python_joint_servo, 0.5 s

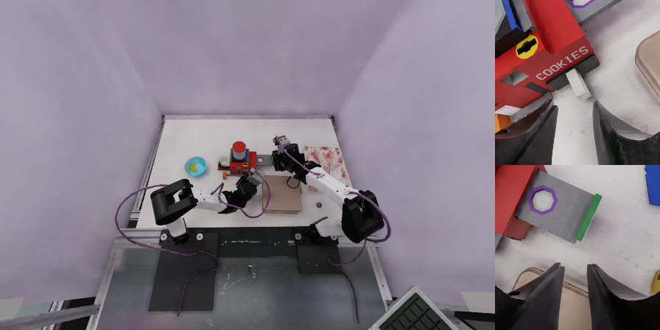R joints 27 78 48 -10 1 5, 332 -139 134, 70 32 -64, 38 -92 -4, 21. L joints -66 98 39 30 -44 1, 266 2 83, 89 -29 -35, -41 -84 -35, 36. Camera -164 14 945, 51 -1 -86, 0 -100 1
right.servo_j([0.471, 1.369, 0.844, -0.176, 0.023, 0.085])
right.gripper.move(0.021)
left.servo_j([-1.150, 1.704, 0.677, 0.521, -0.763, 0.015])
left.gripper.move(0.036)

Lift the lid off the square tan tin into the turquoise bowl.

right.servo_j([0.171, 1.142, 0.634, -0.279, -0.327, -0.297])
right.gripper.move(0.017)
left.servo_j([-1.157, 1.701, 0.519, 0.939, -0.577, 0.399])
